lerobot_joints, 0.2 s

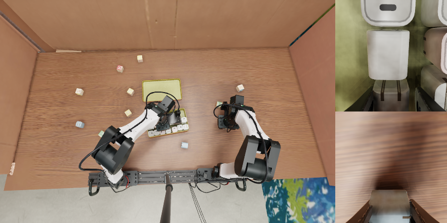R joints -13 96 52 -49 -1 -8, 250 -313 26, -1 1 -100, -10 -99 0, 34. L joints -39 110 69 -43 6 42, 273 8 25, 1 -16 -99, -99 -14 1, 36. Camera 65 1 932, 29 -1 -96, -4 -100 0
{"right_j1.pos": -13.4, "right_j2.pos": 95.9, "right_j3.pos": 51.9, "right_j4.pos": -49.5, "right_j5.pos": -0.5, "right_j6.pos": -7.6, "right_grip.pos": 35, "left_j1.pos": -38.7, "left_j2.pos": 109.9, "left_j3.pos": 69.4, "left_j4.pos": -43.4, "left_j5.pos": 6.0, "left_j6.pos": 42.2, "left_grip.pos": 37}

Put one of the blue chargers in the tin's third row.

{"right_j1.pos": -13.4, "right_j2.pos": 95.9, "right_j3.pos": 51.9, "right_j4.pos": -49.5, "right_j5.pos": -0.5, "right_j6.pos": -7.5, "right_grip.pos": 27, "left_j1.pos": -38.6, "left_j2.pos": 109.5, "left_j3.pos": 69.6, "left_j4.pos": -43.6, "left_j5.pos": 6.0, "left_j6.pos": 42.3, "left_grip.pos": 37}
